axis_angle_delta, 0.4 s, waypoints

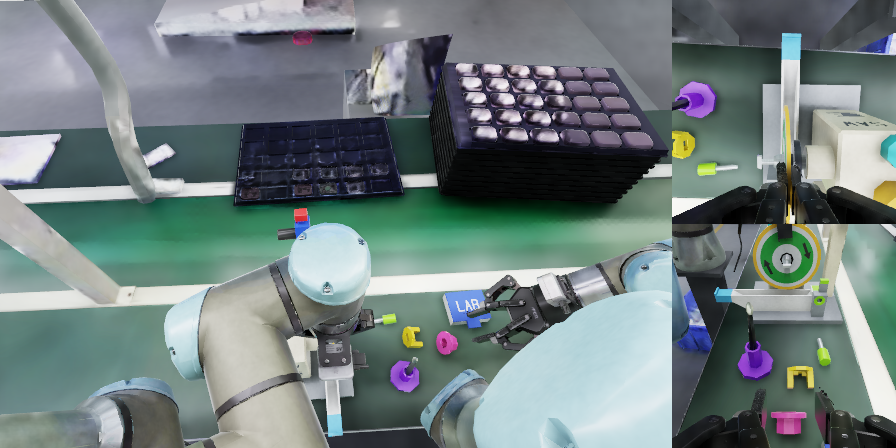R 280 -246 125, -3 74 -67, 100 4 0, 42. L 266 23 176, 9 0 -100, -4 100 0, 4. Camera 86 26 770, 56 -3 -83, -5 -100 0

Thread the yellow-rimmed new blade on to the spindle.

right position: 0.0 0.0 0.0; rotation: -0.72 -0.54 0.44 0.1; gripper: 4.1
left position: 0.0 0.3 0.0; gripper: 0.2
